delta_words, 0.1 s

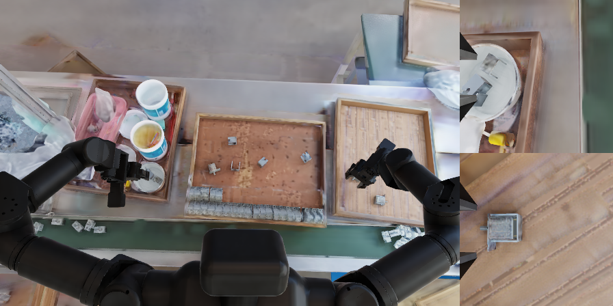R 482 1183 342, 0 100 -1, 75 -1 -66, 44. L -320 1108 334, 20 98 9, -98 20 3, 38. Camera 1227, 0 93 36, 100 0 0

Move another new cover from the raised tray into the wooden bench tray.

R left 13 up 32 away 3 tipaway 1 cw 1 tipright 1 open 1 L right 0 tipaway 0 open 1
